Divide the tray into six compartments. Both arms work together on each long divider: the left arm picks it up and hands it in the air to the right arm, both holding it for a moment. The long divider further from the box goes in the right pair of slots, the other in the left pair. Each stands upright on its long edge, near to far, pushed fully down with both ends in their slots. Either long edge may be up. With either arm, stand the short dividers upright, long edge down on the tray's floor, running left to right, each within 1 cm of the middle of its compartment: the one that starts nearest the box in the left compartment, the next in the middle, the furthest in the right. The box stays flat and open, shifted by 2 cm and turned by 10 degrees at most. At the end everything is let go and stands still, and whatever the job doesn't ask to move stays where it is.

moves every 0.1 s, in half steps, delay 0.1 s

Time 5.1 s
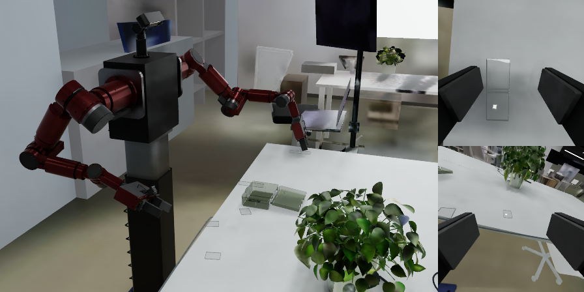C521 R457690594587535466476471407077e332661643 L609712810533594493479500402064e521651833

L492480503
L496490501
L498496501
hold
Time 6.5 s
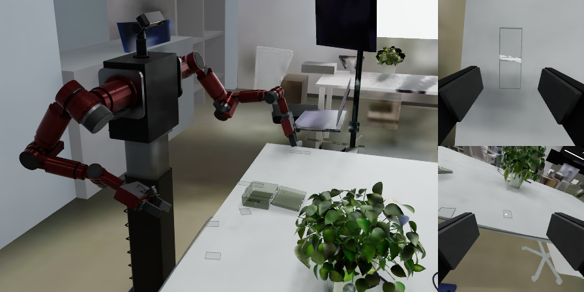C521 R457690594587535466476471407077e332661643 L597711818533594492478500403064e511660844

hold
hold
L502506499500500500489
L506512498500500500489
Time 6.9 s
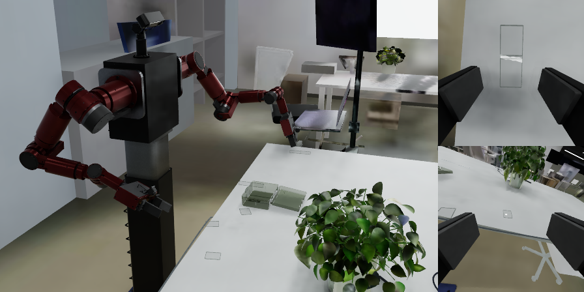C521 R457690594587535466476471407077e332661643 L597712819533594493478500403061e511660844

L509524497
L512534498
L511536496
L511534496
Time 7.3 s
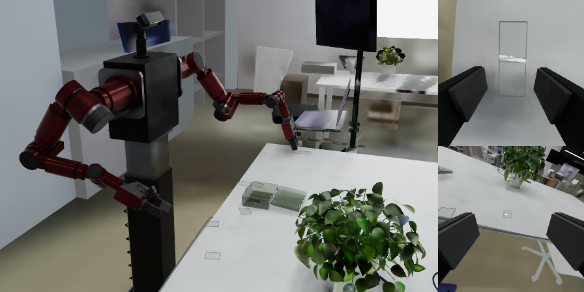C521 R457690594587535466476471407077e332661643 L599717819533594493478500402054e512660843

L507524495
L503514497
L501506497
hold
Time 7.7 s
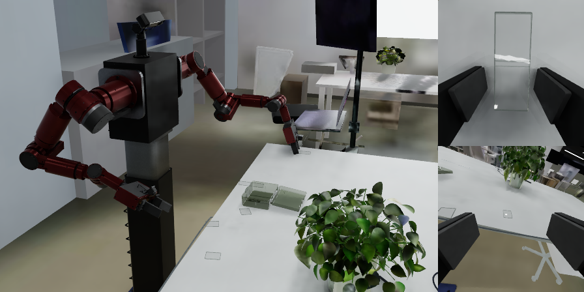C521 R457690594587535466476471407077e332661643 L601722818533594493478500402054e512660841

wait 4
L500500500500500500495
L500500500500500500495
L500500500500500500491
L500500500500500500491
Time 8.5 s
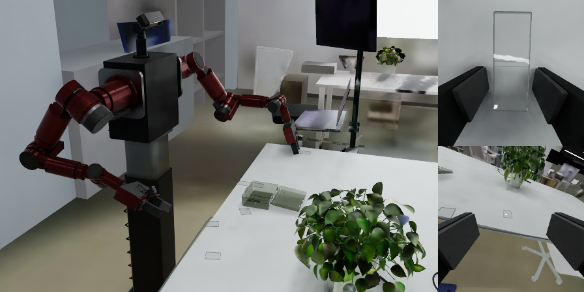C521 R457690594587535466476471407077e332661643 L601722818533594493478500402048e512660841

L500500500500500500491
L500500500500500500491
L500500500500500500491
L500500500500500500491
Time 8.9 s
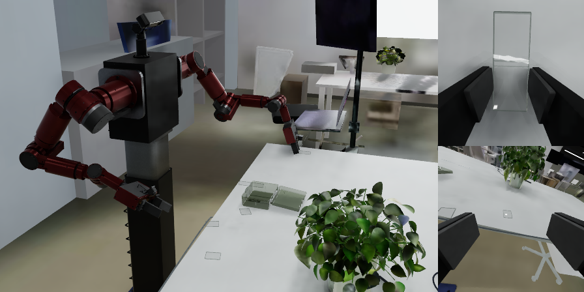C521 R457690594587535466476471407077e332661643 L601722818533594493478500402039e512660841

L500500500500500500495
L500500500500500500495
R503502501506496500495 L500494500500500500495
R507504502513492500495 L500488500500500500506
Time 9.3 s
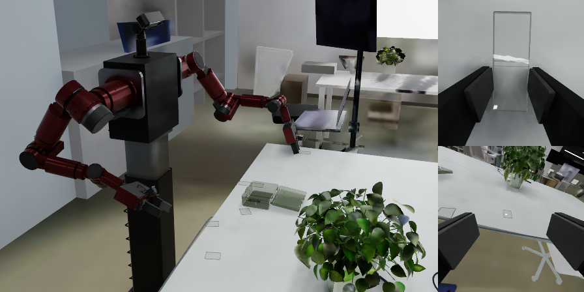C521 R457690594587535467476473407076e331661640 L600722818533594493478500402039e512660841

R514508504525484498491 L498478488500506500500
R519510506535478496491 L494472477500512500500
R525510510540472499491e500464330 L484468455501528502500
R530512513545468497491e517454326 L475466435501542504500
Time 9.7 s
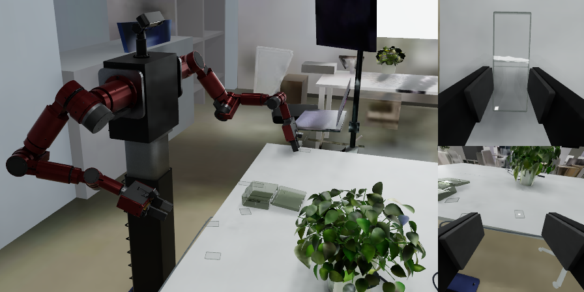C521 R460692595591539487488497401064e330658618 L599717814531594490469500405039e513659841

R536512517547468496491 L469470413501554502500
R538512523548468498491 L462474397501564502500
R546506535546468499491 L456474393498566501500
R554502545544470497491 L456472393495566498500
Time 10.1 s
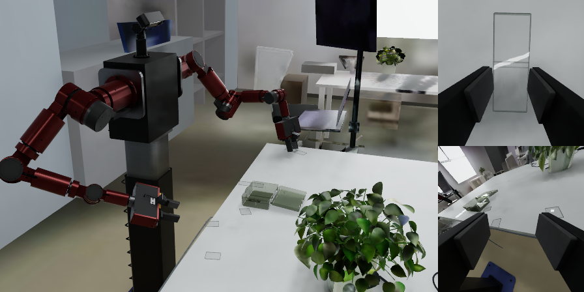C521 R470695603590532529514541410048e342651585 L590710791521595477427499432039e516657838

R564492560540472499491 L454474393492564494500
R570488573534474501491 L454474393491564493500
R573480582524480502491 L452476394490564489500
R572478591517484505494 L452474394485564486500
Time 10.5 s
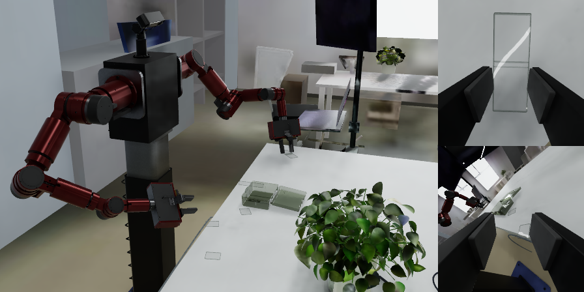C521 R483694619582522552528564429034e362654573 L579705768511592462403502476039e519655833

R570468596510488505500 L448474395484564484500
R567466599503492508500 L448474395483562483500
R563464601494494508500 L448474395480560479500
R561462601490496508500 L446474396477558478500
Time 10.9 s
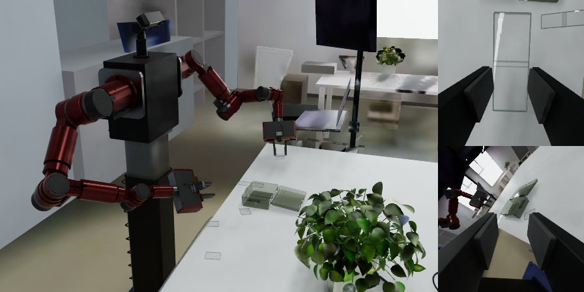C521 R498689640577527558527568432033e383658571 L568699745501585447404516524039e520655827

R559456602486498509500 L443476397477556476500
R558456605483498512500 L444474397474554473500
R560450604478498510500 L442474395472554469500
R557448603475498509500 L441474398472552468500
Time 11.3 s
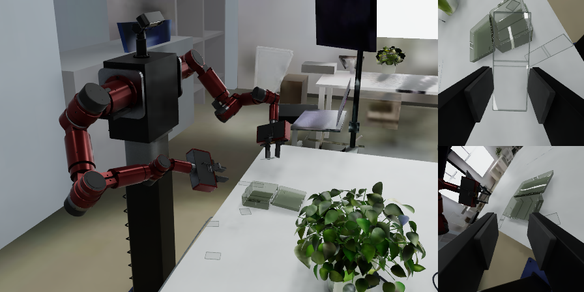C521 R510682660574543552519560423033e412654574 L556693722492573433429543555039e519657819

R545456592480498509500 L437476399469548466500
R537464580484498508500 L437476399467546465500
R523474553489498504500e562496557 L438476403467542465500
R511482532494500502500e526518544 L441476406468536463500
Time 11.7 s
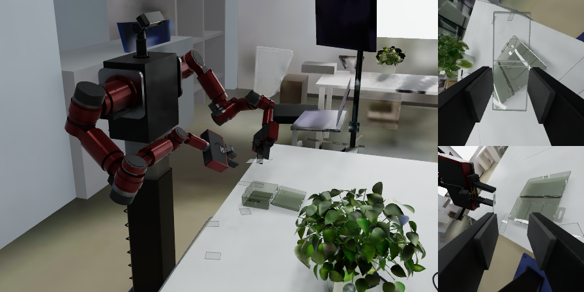C521 R519675675571555545516550415033e436648583 L544688700485558420467573559039e516660810

R502494518 L450482424472528469500
R501496508 L461486444479522478500
Re488528515 L478492467489512487500
Re485536518 L488496485494504496500
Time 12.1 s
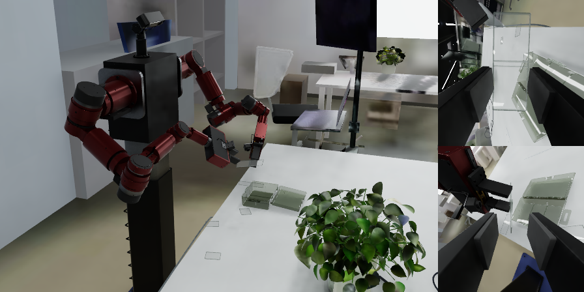C521 R519674677571555544515549414033e438650588 L536684687481548414491586550039e513663804

R497502503 L494498494
hold
hold
hold
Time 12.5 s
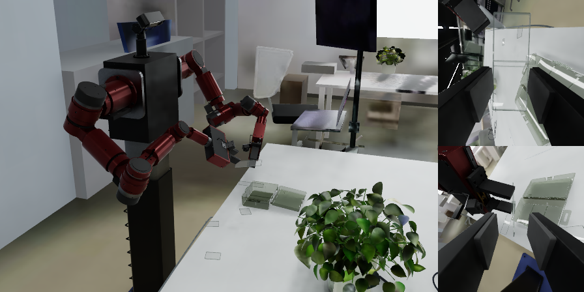C521 R519674678570555545514550415033e437653589 L535684687480547414492587549039e513663803

hold
hold
hold
hold
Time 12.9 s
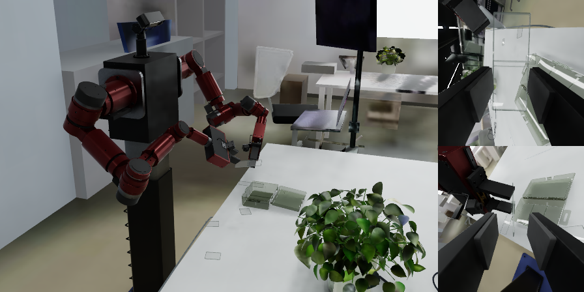C521 R519675678570555545514550415033e437654590 L535684687480547414492587549039e513663803

hold
R505504502499500498495
R508508506499498498495
R515514512500498500491
R524518513500500500491e501526532
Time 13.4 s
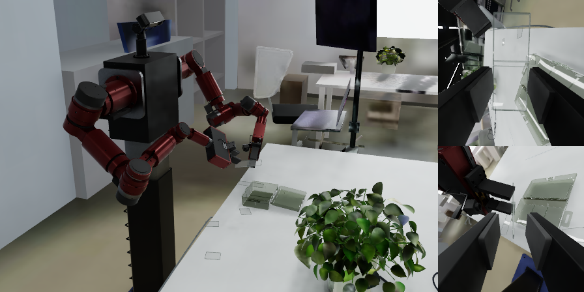C521 R521676679570555545515550415023e437655591 L535684686480547414492587549039e513663803

R524520515500500500492e499530534
R521520518500500500495
R514512510
R508508506
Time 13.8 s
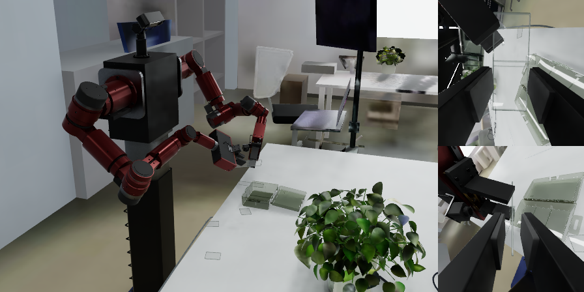C521 R526680681571555545516549414017e437658596 L535684686480547414492587549039e513663803

R505504502500500500495
R501500502500500500495e496510508
R500500500500498500494e496510506
R499502503500498500494
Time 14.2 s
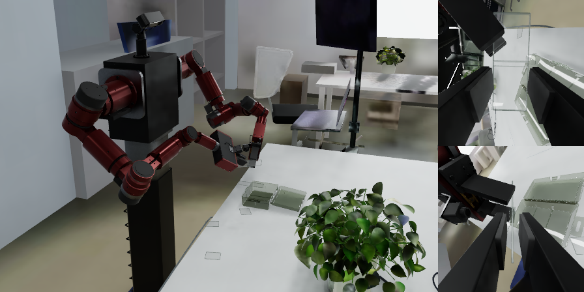C521 R526680682570555545516549415008e437659597 L535684686480547414492587549039e513663803

R500500500500500500495
R500500500500500500495
hold
hold
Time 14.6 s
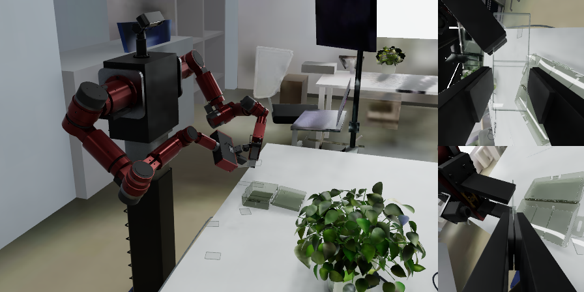C521 R526680682570555545516549414001e437659597 L535684686480547414492587549039e513663803

hold
hold
R500500500500500500506
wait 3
L500500500500500500520
L500500500500500500520
L500500500500500500507
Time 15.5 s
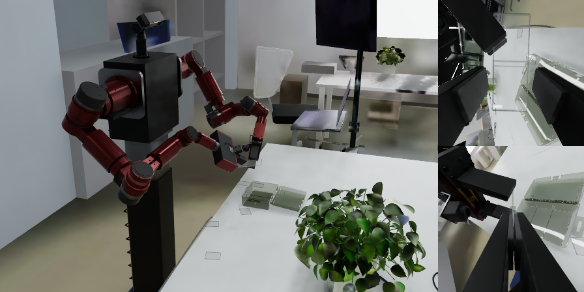C521 R526680682570555545516549414001e437659597 L535684686480547414492587549059e513663803

hold
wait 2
L503496509
L505490520
L510486535503498503505
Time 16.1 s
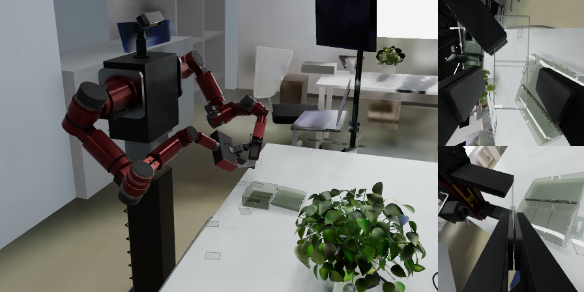C521 R526680682570555545516549415001e437659598 L535683688480547414492587549059e513663804

R502502499498502501500 L512482547506494506505
R507510495491510503500 L512490551512486517500
R509516495485514505500 L510500554520480527500
R514524497479518505500e522508558 L507512544528470537500
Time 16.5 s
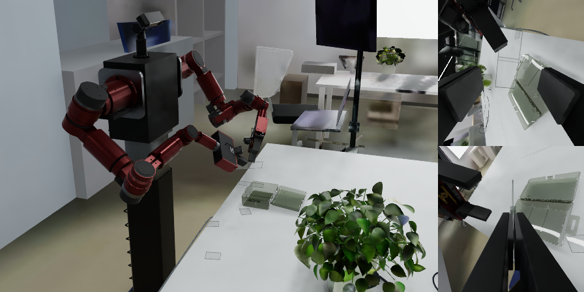C521 R527683680572559537509544411001e440659603 L537681699482553417475579556063e515663811

R520530495472524506500e527508575 L504522537534462543500
R516532498470528506500 L501524532534458543500
R518532498468528505500 L502524531534454541500
R520532497468528501500 L500526530534450541500
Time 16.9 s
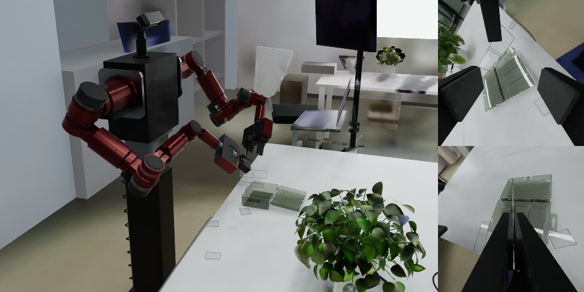C521 R532691677573568506487522403001e445659618 L537687707487569428433547557063e515662812

R522530496470528498500e511496598 L497526527534446541500
R516532498474524499500e500502589 L496526525530442538500
R510534503478518499500 L496526525532440536500
R504528501487512498500 L493528524531436534500
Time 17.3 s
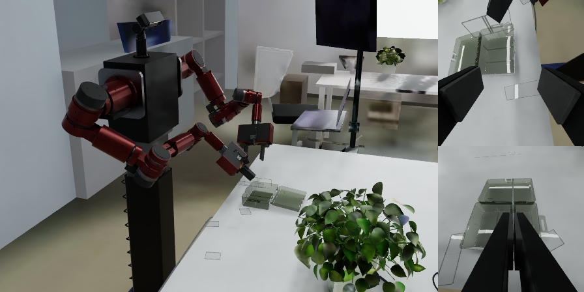C521 R536697676573566481471504404001e447658633 L537692713492581442406514531063e515662809

R503522501493506498500 L494526519530432530500
R500516500 L491528518529430528500
R500508500 L491528516528428524500
L490528514524426521500
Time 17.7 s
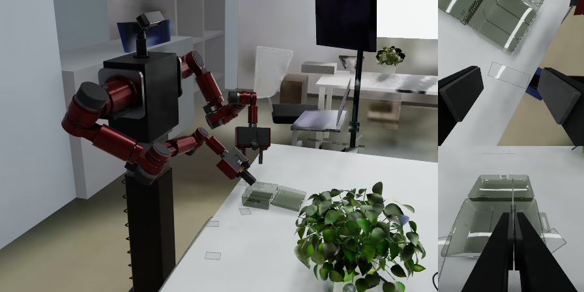C521 R536702676572564475467500406001e446658639 L536699719500593463406488469063e510664799

L489528512523424517500
L488530513523424511500
L488528508522424507500
L487526505517428505500
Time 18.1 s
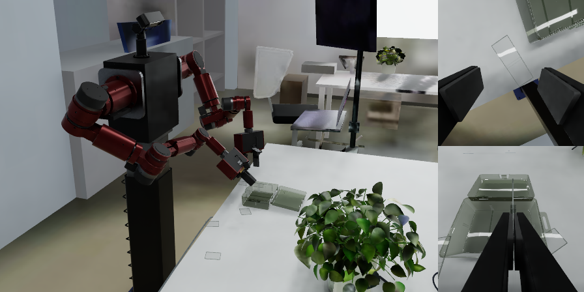C521 R536702676572564474467500406001e446658639 L535705722507598481437490423063e505666791

L486524503515432501500
L489520504513448500500
L491514499508464497500
L496508499504482499500
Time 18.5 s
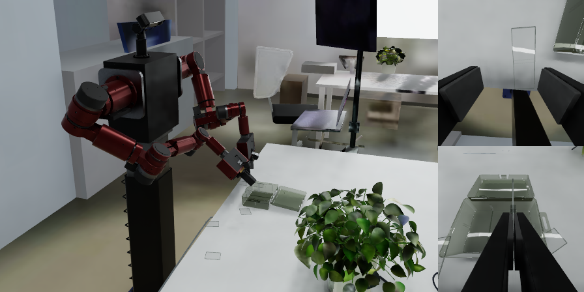C521 R536702676572564474467499406001e446658639 L533710723513599496478499402063e499666783

Re493506505 L496502499
Re493506505
hold
hold
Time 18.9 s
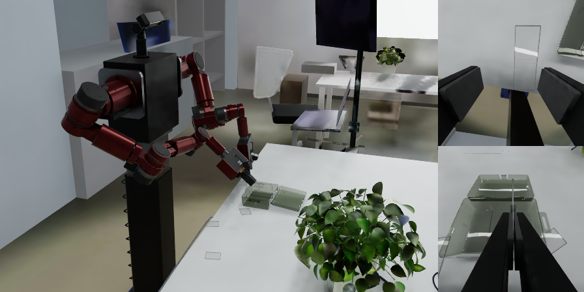C521 R536702676572564474467499406001e446658639 L532711723513599498483500401063e497666781

hold
hold
hold
hold
